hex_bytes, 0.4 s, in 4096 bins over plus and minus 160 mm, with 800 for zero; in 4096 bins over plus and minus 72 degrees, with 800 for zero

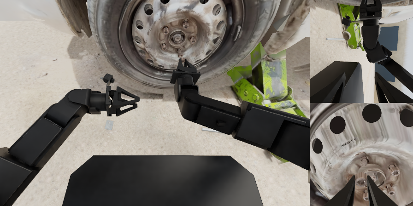R 114 402 427, 1 -2 100, -100 -10 0, 20. L -67 403 235, 96 24 12, 25 -97 -7, 49. Base. Camera 761, 0 87 50, 100 0 0

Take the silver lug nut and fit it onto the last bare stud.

81780387F7E78087F5EB98008008008008008007F7800800800
